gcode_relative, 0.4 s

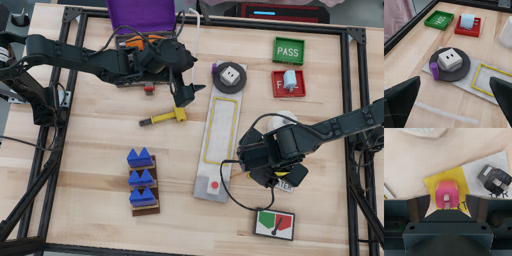R -88 -176 44, 0 0 -100, -57 -82 0, 52. L 132 39 117, 29 -77 -57, -94 -35 0, 79. Camera -258 27 964, 26 2 -97, 8 -100 0

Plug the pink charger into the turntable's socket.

T1 G91 G1 X0.8 Y-0.2 Z-8.2 A0.0 B0.0 C0.0 S52.3
T2 G91 G1 X0.0 Y0.0 Z0.0 A0.0 B0.0 C0.0 S79.8
